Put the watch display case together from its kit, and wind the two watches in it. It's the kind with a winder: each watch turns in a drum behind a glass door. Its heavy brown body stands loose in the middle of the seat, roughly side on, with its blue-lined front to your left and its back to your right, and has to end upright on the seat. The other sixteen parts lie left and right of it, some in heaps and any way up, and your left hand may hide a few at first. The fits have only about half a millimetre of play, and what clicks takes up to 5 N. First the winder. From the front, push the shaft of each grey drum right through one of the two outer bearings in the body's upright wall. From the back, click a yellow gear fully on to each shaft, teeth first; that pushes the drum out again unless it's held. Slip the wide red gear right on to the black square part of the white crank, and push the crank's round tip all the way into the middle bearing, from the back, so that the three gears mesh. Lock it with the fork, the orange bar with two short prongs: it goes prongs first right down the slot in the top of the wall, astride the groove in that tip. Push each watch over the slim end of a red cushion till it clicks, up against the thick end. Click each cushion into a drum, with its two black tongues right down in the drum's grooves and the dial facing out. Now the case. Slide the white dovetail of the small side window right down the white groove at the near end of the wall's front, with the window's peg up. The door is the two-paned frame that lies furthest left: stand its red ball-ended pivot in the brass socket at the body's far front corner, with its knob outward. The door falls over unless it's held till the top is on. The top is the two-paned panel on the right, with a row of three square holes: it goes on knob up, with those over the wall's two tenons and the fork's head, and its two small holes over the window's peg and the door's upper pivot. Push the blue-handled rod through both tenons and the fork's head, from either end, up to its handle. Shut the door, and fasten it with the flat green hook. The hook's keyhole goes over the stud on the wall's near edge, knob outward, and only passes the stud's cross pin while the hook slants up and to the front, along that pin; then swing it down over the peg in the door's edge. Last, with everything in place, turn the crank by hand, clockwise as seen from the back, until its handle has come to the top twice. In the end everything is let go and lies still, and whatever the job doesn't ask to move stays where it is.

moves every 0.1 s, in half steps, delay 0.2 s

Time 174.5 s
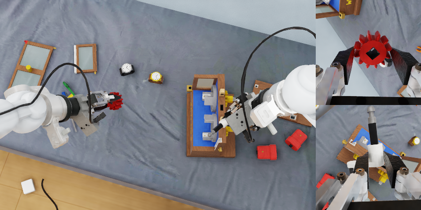C571 R543781338457590507449469580020e630701261 L475802358564568535434573480049e388681289

R443480537509512518490 L525470500514504480490
R444490539509514518490 L525472500514504482490
R439496542507514521490 L527470499514504480490
R443504535505512519490e478546502 L525474500510504483490
R447518534507512519490e475552498 L521482501509504487490
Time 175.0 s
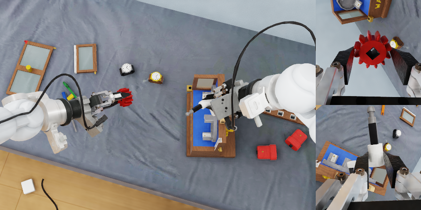C571 R529776348443580520466455583020e628706262 L483792358578549540449586493049e388683288

R443528537507514521490 L521480501509504487490
R444536533507514519490 L520482499509504487490
R448544530506512517490 L515486500506502490490
R451550527504510516490 L511492501504502493490
R458550523503510514490 L511492501505502495490
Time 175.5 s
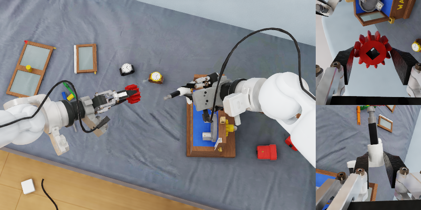C571 R518780357435569531482446582020e622716263 L487787357583538540458591501049e389685290

R475530515502506510490 L506498500
R478526510502504508490
R480524518504506507490
R476526512502504508490
R481522507501504506490
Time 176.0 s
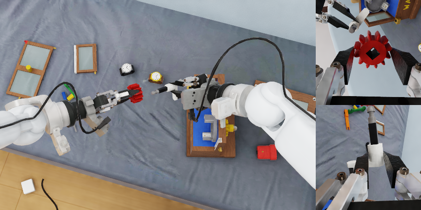C571 R510788363431562538493442581020e616724263 L489786357585534540461592504049e389685290

R485518508
R487516505501502504490
R487512507e484520496
R489514505501502504490
R487512505501504506490
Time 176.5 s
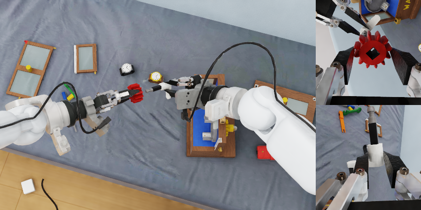C571 R507792365430558541497440580020e613727263 L489786357585534540461592504049e389685290

R489514505
R492510502
R494502501
hold
hold
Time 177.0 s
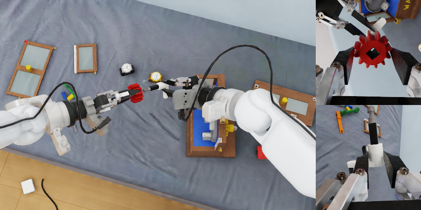C571 R505794366429557543500440580020e610730263 L489786357585534540461592504049e389686290

hold
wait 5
L505502505
L511506510498500499490
L510506508
L507504504
